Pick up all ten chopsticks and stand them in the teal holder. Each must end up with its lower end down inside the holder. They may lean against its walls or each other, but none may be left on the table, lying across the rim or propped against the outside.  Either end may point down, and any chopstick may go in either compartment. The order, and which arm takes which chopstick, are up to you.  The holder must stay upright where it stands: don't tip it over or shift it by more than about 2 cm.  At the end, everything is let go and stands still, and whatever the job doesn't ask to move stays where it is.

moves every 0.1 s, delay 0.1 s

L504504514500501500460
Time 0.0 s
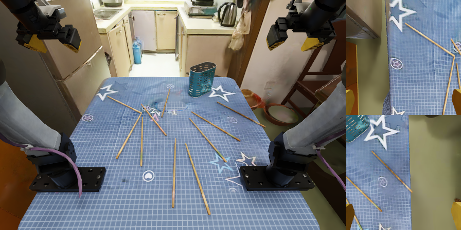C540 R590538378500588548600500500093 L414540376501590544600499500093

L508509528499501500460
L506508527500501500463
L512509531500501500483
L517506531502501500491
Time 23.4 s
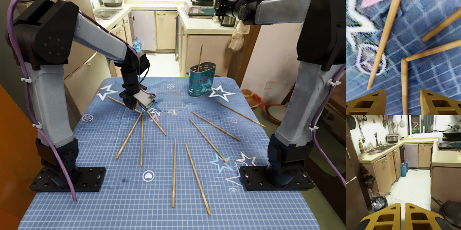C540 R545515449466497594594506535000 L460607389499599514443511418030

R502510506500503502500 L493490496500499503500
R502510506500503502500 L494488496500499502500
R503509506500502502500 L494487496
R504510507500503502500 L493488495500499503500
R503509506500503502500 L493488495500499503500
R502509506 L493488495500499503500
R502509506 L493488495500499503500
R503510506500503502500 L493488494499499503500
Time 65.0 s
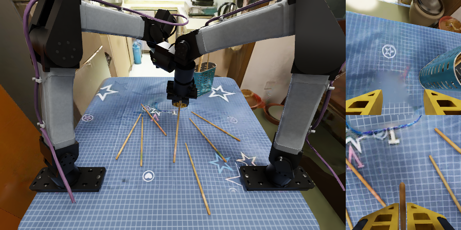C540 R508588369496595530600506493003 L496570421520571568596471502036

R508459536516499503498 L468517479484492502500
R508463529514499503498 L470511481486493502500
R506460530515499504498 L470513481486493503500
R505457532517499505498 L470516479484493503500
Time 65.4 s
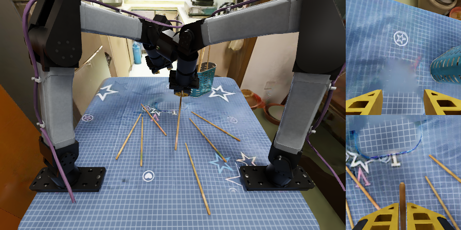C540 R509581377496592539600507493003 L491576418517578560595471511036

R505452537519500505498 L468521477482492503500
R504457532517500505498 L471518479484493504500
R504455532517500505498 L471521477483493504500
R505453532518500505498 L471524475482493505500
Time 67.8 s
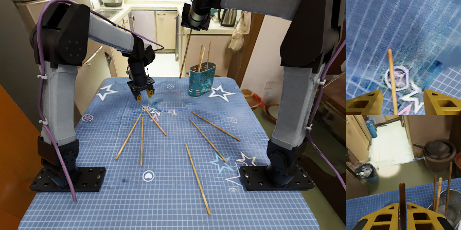C540 R520531431499542591598519492003 L470603400507599511585489551036

R518467527514504497498 L481512475486497506500
R519466525515504497498 L482512478487497506500
R521465524515504496498 L484512480488497506500
R527461529517505495498 L484513481489497505500
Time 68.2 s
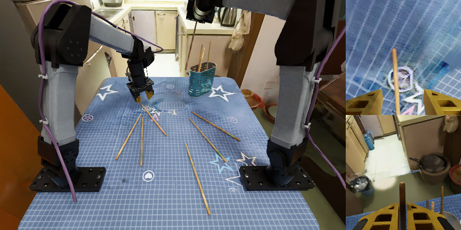C540 R527524439505532595598516490003 L469605399507599509585490552036

R524464524515504496498 L484511482489498505500
R528468522514504494498 L486511486492498504500
R530470521513505492498 L489511492494498503500
R531472522512505492498 L491511494495498503500
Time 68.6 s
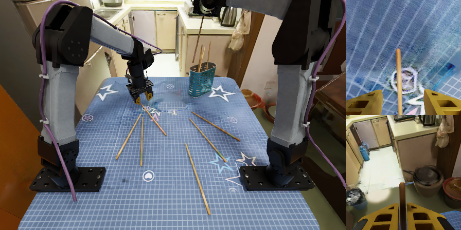C540 R534519446510524597598512486003 L468606398506600507584491553036

R529483520510505492498 L492504497497499502500
R524492515507504492498 L492499497498500503500
R519497511506503493498 L492495497499500503500
R516504510504502494498 L492493496499500503500
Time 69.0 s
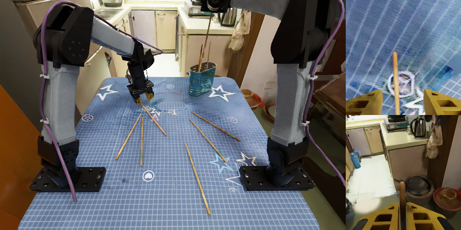C540 R543516451517517597598506482003 L469607400507599509584489553036

R512507508502502495498 L492492496499500503500
R510501504503501496498 L492492495498500503500
R509496501505501497498 L491492494498500504500
R509495500505501498498 L491492494498500503500
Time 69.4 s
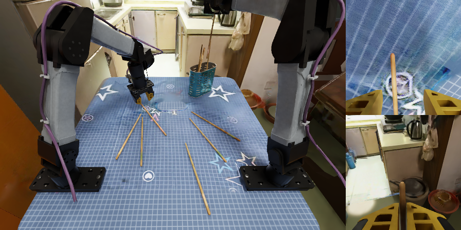C540 R546518453519516597598502480003 L469607400508599510584488553036

R506494498503500499498 L492492494498500503500
R504491496503499499498 L492492494498500503500
R501492494501498499498 L491493494498500503500
R500493494 L492492494498500503500
R501492494 L492492494498500503500
R501492494 L491493493498500503500
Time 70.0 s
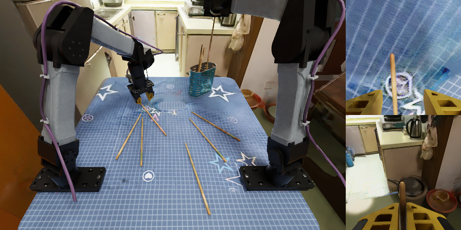C540 R546520453520517597598500480003 L469607400508599510584488553036

R501492494 L491493493498500503500
R500491494 L491493493498500503500
R500491494 L491493493497500504500
R501491494 L491493492497500504500
R501491494 L492493493498500503500
R500491494 L492492494498500503500
R500491494 L492493494498500503500
R501491494 L492493494498500503500
R501491494 L492493494498500503500
R501491494 L492493494498500503500
R500491494 L492493494498500503500
R500491494 L489508493495500504500
R501491494 L487520492492499505500
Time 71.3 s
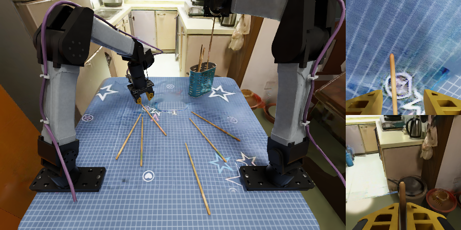C540 R547520453520517596598500480003 L469607400508599510584489553036

R500491494 L488522493492499505500
R500491494 L489526492491499505500
R500490494 L491529490490500506500
R500490494 L491529490491500506500
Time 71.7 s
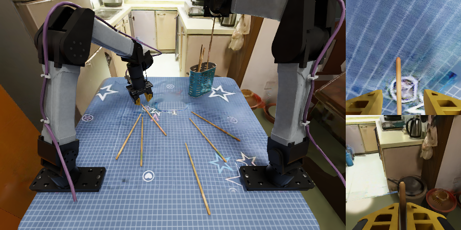C540 R547520453520518596598500480003 L467609400506600507583491554036

R501490494 L491527490491500505500
R501490494 L492524491492500505500
R500490494 L492525491492500505500
R500490494 L492526489491501505500
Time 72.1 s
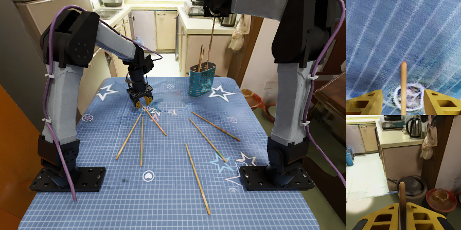C540 R547520453520518596598500480003 L467613399505600503583494555036

R500490494 L493526488491501505500
R501490494 L493523489492501505500
R501490494 L496518492494501504500
R500490494 L497515494495501503500
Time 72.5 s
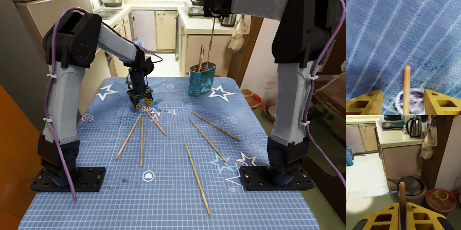C540 R547521453520518596598499480003 L466614398504600502584495555036

R500489495 L499515496497501502500
R500489495 L501514498498501501500
R500489495 L502514498
R500489495502498501498 L502514498
R500489495 L501514498
R500489495 L501514499
R500491496 L501514498
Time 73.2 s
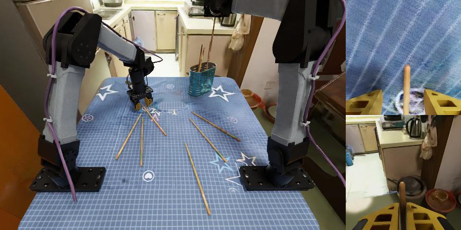C540 R547520452520517596598499480003 L466614398504600502584495555036

R500493497 L502514498
R500493497 L501514498
R500493497 L501514498
R500493497 L501514498
R500493497 L501514498
R500493497 L501514498
R500494497 L501514498
R500496498 L500514498497501501500
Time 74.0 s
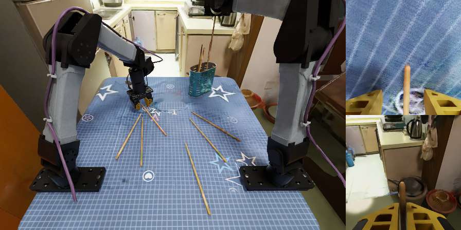C540 R547518452519517597598500481003 L466614398504600502584495555036

L500514498497500501500
R500503501 L500514498497500501500
R500503501 L500514497497501501500
R500503501 L500514497497501501500
R500503501 L500514497497501501500
R500503501 L500514497497501501500
R500503501 L500514497497501501500
R500503501 L500513497497501501500
R500503501 L500513498497501501500
R502498499504500501498 L500514497497501502464
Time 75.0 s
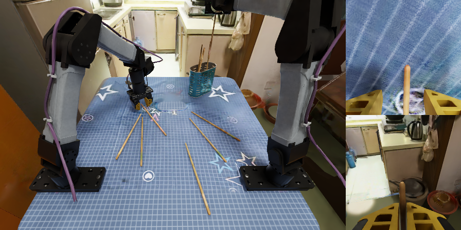C540 R547517451518516597598500481003 L466614398504600502584495555036

R504493496508500503498 L500515496496501502464
R503501496508500503498 L500514497497501501487
R502504498509500503498 L501513497
R499512499509500503498 L501512498
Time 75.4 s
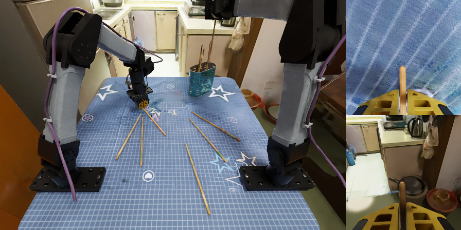C540 R547523450518516597598500482003 L466614398503600501584497555003

R497519500508500503498 L501512498
R496522501507500502498 L503497499500502501498
R495520501507500502498 L504482500502504501498
R495518502507501502498 L506468502505506501498
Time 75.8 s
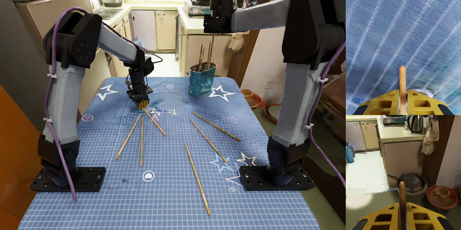C540 R547537449518517597598499482003 L466614398503600501584497555003

R495522504506501502498 L512460509510508501498
R495528505505501502498 L516452515515509500498
R494537506504501501498 L518447520518509499498
R494533506503501501498 L514452519516507499498
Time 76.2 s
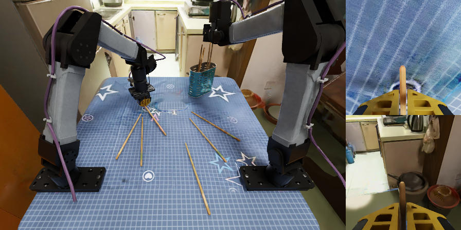C540 R548543448518516597598500482003 L469611399503600506587495550003

R493536506 L517450523519508499498
R493535505502501500498 L520448526522509499498
R493532504 L521448525522509498498
R493530504 L525440529525510497498
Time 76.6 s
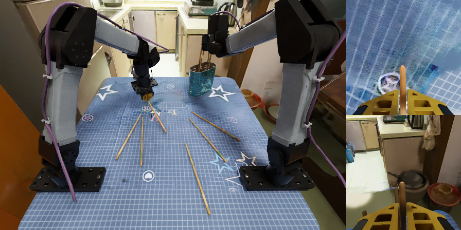C540 R547554448518516597598500482003 L473603403503598518590490542003

R494526504 L525436532527510497498
R495520504 L524438530526509497498
R496516504502502500518 L525435529527509496498
R496513504501502500518 L525432529528509496498
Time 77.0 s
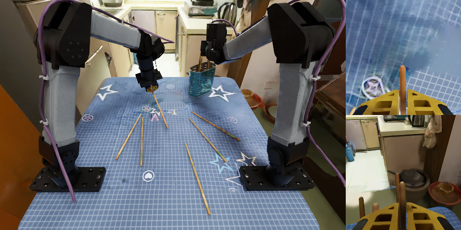C540 R547557448517515597598500482007 L479594408506594533594484531003

R496512504501502500513 L525431528527509496498
R496514503 L526426528528509495498
R496514503 L527423527529508495498
R496514503 L520434521525506495498
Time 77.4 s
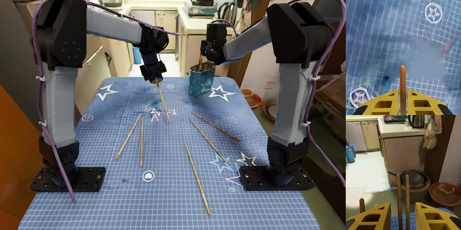C540 R547557448517514598598501482019 L485584414510588547596479520003

R496515503 L519435519524505495498
R496504490500502501500 L523425520527506495498
R496504490 L519431518524505495498
R496491479500502502500 L525417520529507494498
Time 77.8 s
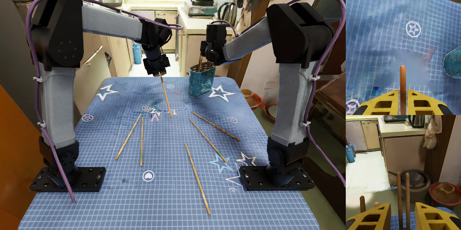C540 R546559447517515597599500483019 L489578416512582555596477513003

R498482484502503503500 L519426516525505494498
R497486474500502503500 L519421516526505493498
R498494482499503503500 L515431513522503493498
R496512474494502501500 L517425513524504493498
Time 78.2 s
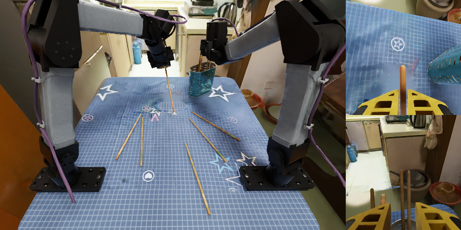C540 R545555440516515598599500484019 L494569420517574565597475503003

R494518470491501500500 L519418513527505493498
R496516474492502500500 L517422510524504493498
R498506485496503501500 L512430508521502492498
R497508482495502502500 L512425507522502492498
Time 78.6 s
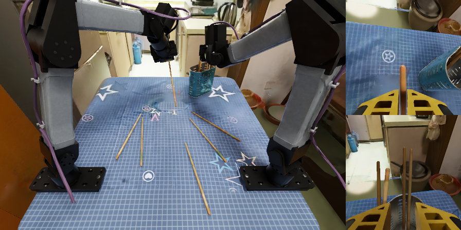C540 R543559434514522597599498486019 L498563421520567571597475497003

R494517472492500501500 L515419507525503493498
R494514475493500501500 L514423506523503493498
R497507485496501502500 L511429504520502492498
R497511484495502502500 L510425505521502492498
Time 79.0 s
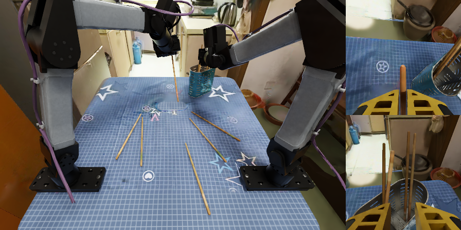C540 R541562427511528595599497489019 L501557423522561576597476491003

R492520474491499502516 L514422506524503493498
R492517477492499502516 L513425505523503493498
R489519475491497502508 L516425504523503493498
R487523473489496503500 L517426504523503494498
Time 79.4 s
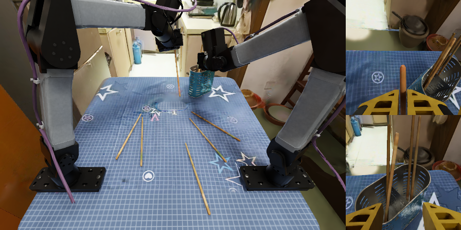C540 R539565421509534594600496492035 L504550424525554581596477486003

R488523475489496503500 L514429504522503493498
R487525472488496503500 L518432505523503494498
R488527469486496503500 L520439506522503496498
R487532463484495502500 L524438507524504496498
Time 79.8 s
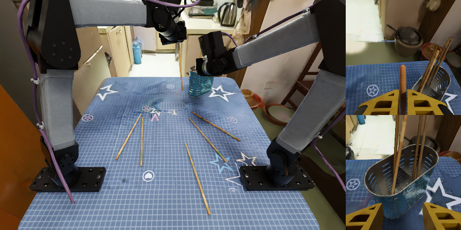C540 R536571413504543590600497497035 L508542425528544585596479479003

R490524472488497502500 L521446507520503496498
R491524471487498502500 L520449506520503496498
R490526468486498502500 L520447505521503496498
R488530462483496502500 L522440504523503496498
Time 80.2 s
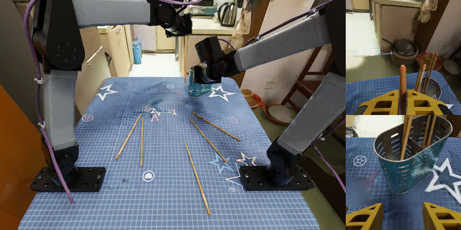C540 R532578403498555583600498504035 L514534427532533589595484472003

R488531458482496502500 L523437502524504495498
R489531457481497502500 L523438501524503495498
R490529457481497501500 L520443501523503495498
R491528455481497501500 L520449501521503495498
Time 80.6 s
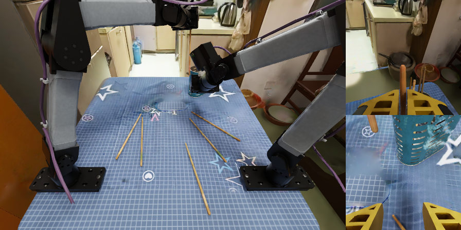C540 R528585393492566575599501510035 L520526428536521591593489466003

R492527454480498501500 L520453500520503495498
R493525455481498500500 L520455499519504495498
R490521454480498501500 L520455497519504494498
R488516453480498501500 L520455495519505494498
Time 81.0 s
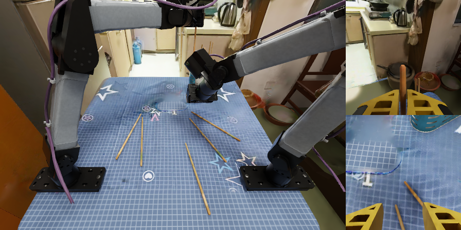C540 R524591380487578562599504515035 L525523429538512592592495462003

R489511459482499501500 L518456494517505493498
R490508459482499501500 L517459494516505493498
R489505459482500501500 L516462494515505493498
R488503460483500501500 L515465494514505493498
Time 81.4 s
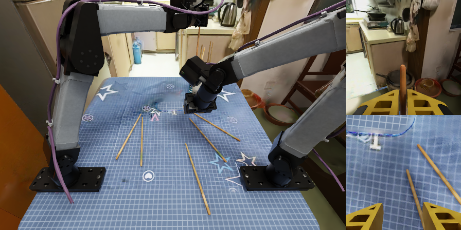C540 R521596367484587546598507519035 L529521430540505591592499460003

R490504458482500499500 L514473493512505494498
R493507456481500497500 L514480493511505495498
R495509456481500495500 L513484493510505496498
R499514455480500493500 L511488493508505496498
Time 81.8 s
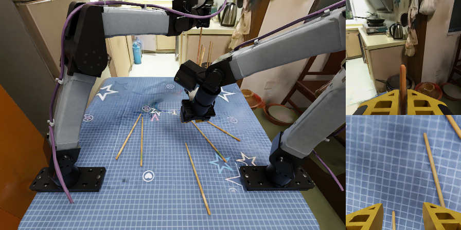C540 R517597352482594529597512522035 L532519430542500591591502458003

R502518454479500490500 L511493494507504497498
R504518460481501489500 L510493494506504496498
R507519462482501488500 L504487494504502497498
R509517467485501489500 L499483494503501497498
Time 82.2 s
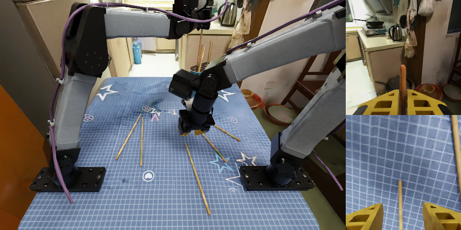C540 R517601342486598514597511523035 L532521430542499591591503458003

R509515472488501490500 L497480494503501497498
R502514482492502494500 L497480494503501497498
R498515490495502497500 L497480494503501497498
R495516494497502499500 L497480494503501497498
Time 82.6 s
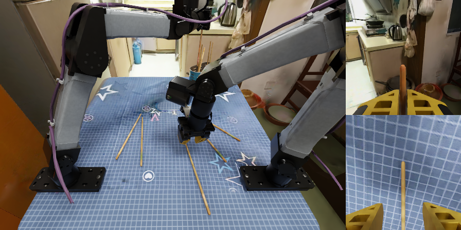C540 R516604336488599505597510523035 L532522430542500591591503458003

R494516496498502500500 L497480494503501497498
R496515496 L497480494503501497498
R499510498 L498480494503501497498
R501506499499502497500 L497480494503501497498
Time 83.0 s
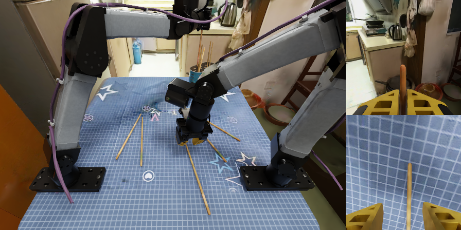C540 R514605336485599505596514523035 L532522430542500591591503458003

R503504499500502497500 L497480494503501497498
R503501501501502497500 L497480494503501497498
R503500501501502497500 L497480494503501497498
R503501501501502497500 L497480494503501497498
R503500501501502497500 L497481494503501497498
R503501501501502497500 L498482495503501497498
R503501501501502497500 L499485496502501498498
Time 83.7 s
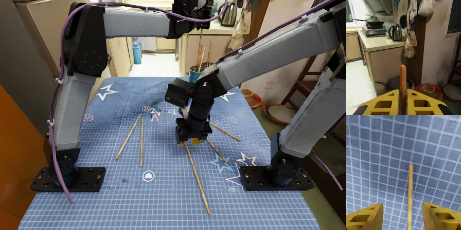C540 R514605336485599505596514523035 L532519429542499591591502458003

R503501501501502497500 L500489497
R503500501501502497500 L500491497
R503501501501502497500 L500491497
R502500501501501497500 L500491497
R502500502 L500491497
R502500502 L500491497
R501500502 L501491497
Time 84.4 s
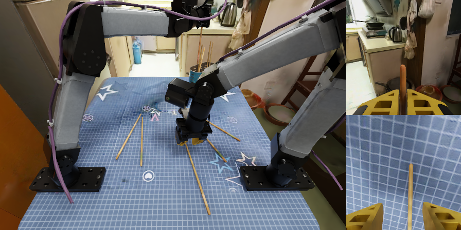C540 R514605336485599505596514523035 L531519429542498591591502458003

R501500502 L501492498
R501500502 L501494498
R501500502 L501495499
R501500502 L501495499
R501500502 L501495499
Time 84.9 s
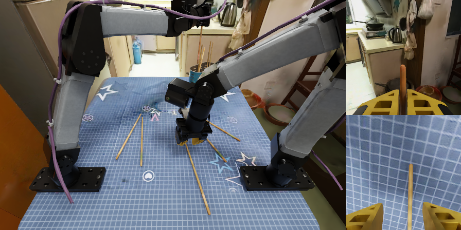C540 R514605336485599506596513523035 L531518429542498591591502458003

L501495499
L501495499
R503502499 L501495499
R503503499 L501495499
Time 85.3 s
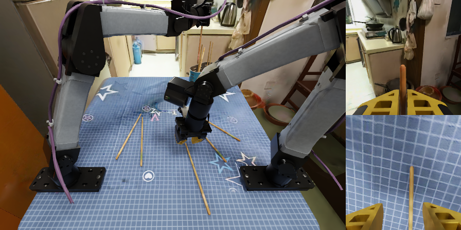C540 R514604337485599507597513522035 L531518429542498591591502458003

R502502499 L501498499
R501502499
R501502499 L501502500
L501502500
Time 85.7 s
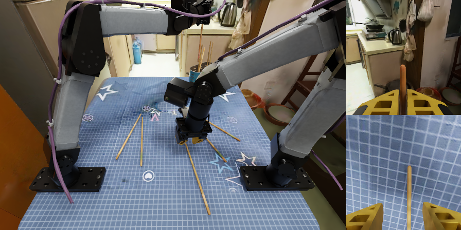C540 R514605336487599507597512522035 L531516429543497590591501457003

L501502500
L501502499
R501502499 L501502500
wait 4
L503515506499500499498
L505528512498501497498
L505530512498501497498
L505544515496501498498
L507562516494500500498
L507566517493500501498
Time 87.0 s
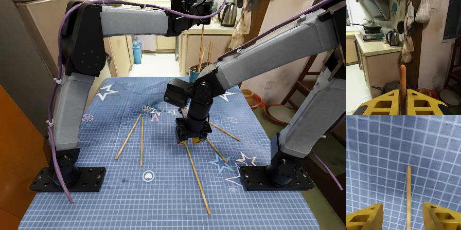C540 R514605336487599507597511522035 L532517429544495589590500456003

L506572519491499501498
L505576521491499501498
L503572520491499501498
L501576521491499501498
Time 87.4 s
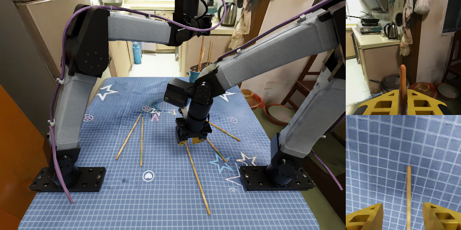C540 R514605336487599507597511522035 L534528430545501589589499455003

L500577521491498501498
L499571520492498500498
L499573519491498501498
L498574519491498501498
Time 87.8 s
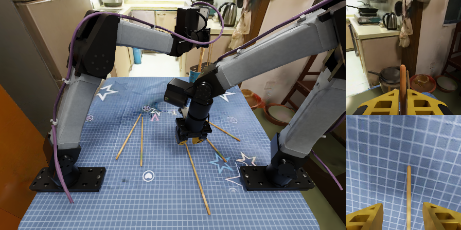C540 R514605336487599507597511522035 L535540432546506589589498454003

L497570518492498500498
L496567517492498500498
L495557514494498500518
L494546512495498500518
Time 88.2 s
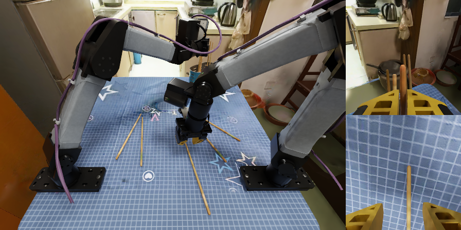C540 R514605336487599507597511522035 L536551434546511588589496454005

L494539511496498500513
L494538511496498500500
L494538511496497500500
L493538511496497500500
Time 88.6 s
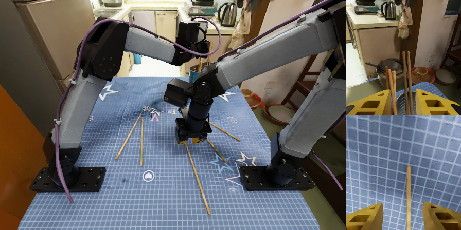C540 R514605336487599507597511522035 L536552434546511588589495454020

L493538511496497500500
L493538511496497500500
L490527500496497500500
L486515489495496500500
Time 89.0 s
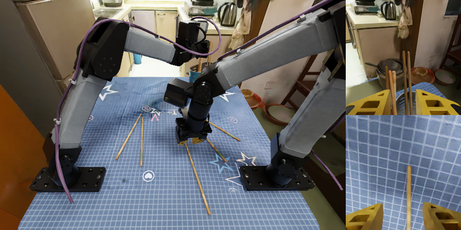C540 R514605336487599507597511522035 L536552434546512588589495454020

L477523482489495502500
L469520479485493502500
L471518480485493502500
L470530480482492503500
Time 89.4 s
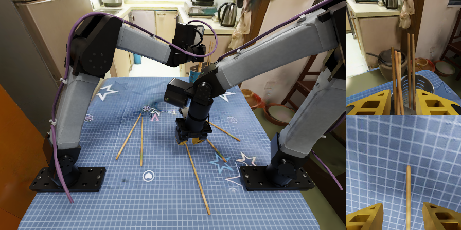C540 R515605336487599507597511522035 L531555429545520587589493455020

L468547479479492506500
L468555480478492507500
L465554478477492507507
L462549477477492505507
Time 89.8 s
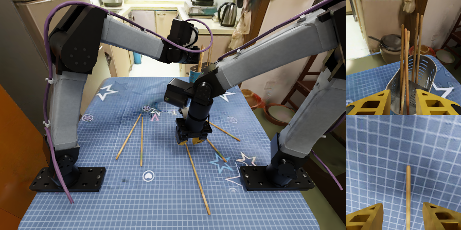C540 R515605336487599507597511522035 L524561423542535584591489459022

L462543478478493504500
L462541475479493504500
L461543474478492504500
L459545474478492505500
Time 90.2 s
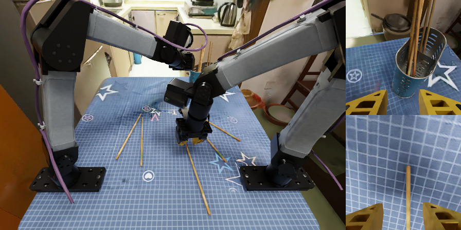C540 R515605336487599507597511522035 L516568413537552577593484466027

L458545473478491505500
L457545471478491505500
L458543470478491505500
L457542469478491505500
